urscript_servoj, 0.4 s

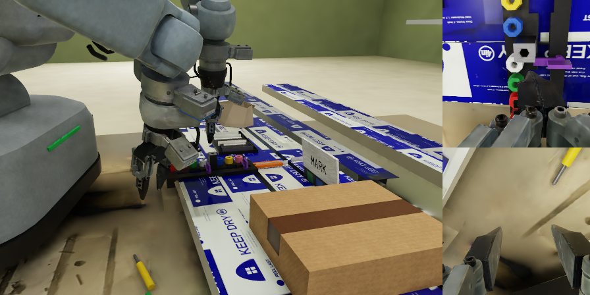R joints -20 40 -56 104 158 -2 62, 246 -124 143, -22 22 -95, -57 -82 -6, 43. L joints -3 -59 75 -95 -154 3 -75, 355 108 167, -5 14 -99, 24 -96 -14, 0. Camera 379 -722 448, 1 94 -34, 100 -1 0
servoj([-0.3509, 0.7014, -0.9787, 1.8209, 2.7507, -0.0370, 1.0828]) # right
rq_move(146) # right
servoj([-0.0568, -1.0373, 1.3003, -1.6552, -2.6831, 0.0504, -1.3005]) # left
rq_move(255) # left

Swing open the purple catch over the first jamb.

servoj([-0.4727, 0.6019, -0.8517, 1.6876, 2.8641, -0.1396, 0.9989]) # right
rq_move(164) # right
servoj([-0.0360, -1.0857, 1.3012, -1.6002, -2.6804, 0.0454, -1.2912]) # left
